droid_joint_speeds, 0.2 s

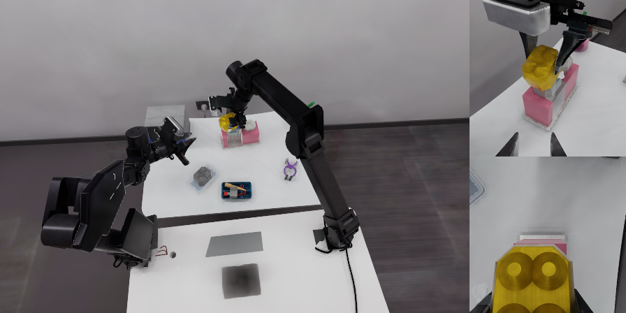R joints 29 145 140 -75 -19 -66, 441 -11 150, -3 38 -93, 100 9 1, 52. L joints -10 84 32 26 40 20, 346 127 207, 54 -77 -35, -82 -57 0, 21. Camera -115 12 931, 46 -3 -89, -10 -100 -2

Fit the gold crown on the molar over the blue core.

[0.00, 0.04, -0.01, 0.05, 0.00, 0.00, 0.87, 0.00, 0.00, 0.00, 0.00, 0.00, 0.00, 0.75]
